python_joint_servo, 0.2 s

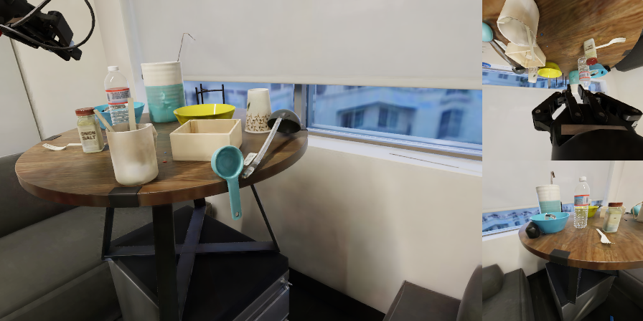R joints -1 -77 -5 -172 17 146 -29, 366 1 233, 77 19 -61, -25 97 -1, 24. Camera 62 -610 226, 76 55 -36, 57 -82 -5
arm.servo_j([-0.018, -1.336, -0.087, -3.009, 0.305, 2.543, -0.503])
arm.gripper.move(0.024)

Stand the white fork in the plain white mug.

arm.servo_j([-0.061, -1.339, 0.189, -3.015, 0.357, 2.562, -0.220])
